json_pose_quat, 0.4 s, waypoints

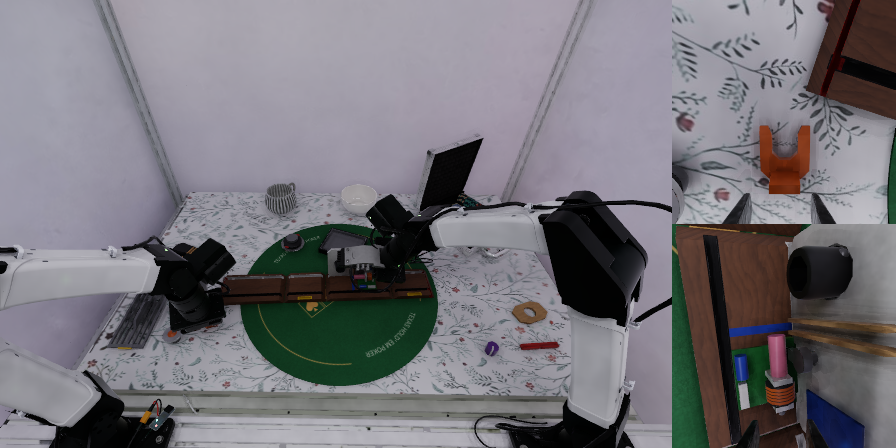R 351 -85 64, 36 27 -89, 93 2 38, 28. L 222 299 31, 23 10 -97, 37 -93 -1, 34. Camera -167 -1 655, 76 2 -65, 2 -100 0
{"right": {"position": [0.351, -0.085, 0.064], "rotation": [0.041, 0.664, 0.712, 0.226], "gripper": 0.028}, "left": {"position": [0.222, 0.299, 0.031], "rotation": [0.027, -0.975, -0.184, -0.125], "gripper": 0.034}}

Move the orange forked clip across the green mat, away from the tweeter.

{"right": {"gripper": 0.027}, "left": {"position": [0.230, 0.300, 0.020], "rotation": [0.023, -0.974, -0.188, -0.127]}}
